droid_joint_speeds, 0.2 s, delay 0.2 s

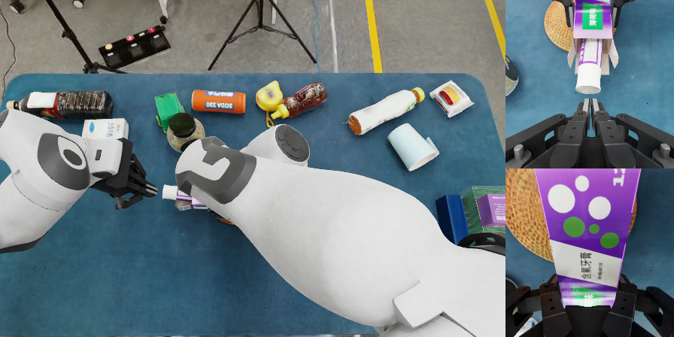R joints 26 22 4 -131 62 155 20, 468 56 59, 2 47 -88, -100 4 0, 54. L joints 27 13 -24 -138 -37 141 81, 476 203 89, -2 -47 -88, -100 2 1, 4. Camera 221 -29 835, 38 -1 -93, -2 -100 0

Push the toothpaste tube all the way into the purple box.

[0.00, 0.00, 0.00, 0.00, 0.00, 0.00, 0.00, 0.36, -0.16, 0.05, -0.10, -0.05, -0.15, 0.19, -0.08, 0.81]
